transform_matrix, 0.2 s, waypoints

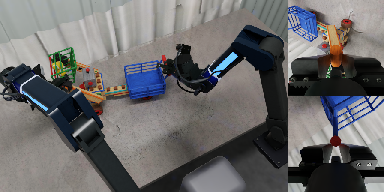R 472 -125 172, 90 -7 -42, 30 82 49, 17. L 480 296 248, 29 -59 -76, 16 81 -57, 22. Camera -169 354 1037, 51 -29 -81, -51 -86 -1
right matrix: -0.310 0.299 0.902 0.472 0.572 0.817 -0.074 -0.125 -0.759 0.494 -0.425 0.172; gripper: 0.017
left matrix: -0.943 0.161 0.292 0.480 -0.044 0.809 -0.587 0.296 -0.330 -0.566 -0.755 0.248; gripper: 0.022

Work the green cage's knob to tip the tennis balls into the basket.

right matrix: -0.321 0.284 0.903 0.471 0.583 0.811 -0.048 -0.119 -0.747 0.511 -0.426 0.172; gripper: 0.000
left matrix: -0.927 0.239 0.290 0.471 -0.022 0.736 -0.677 0.235 -0.375 -0.634 -0.677 0.274; gripper: 0.000
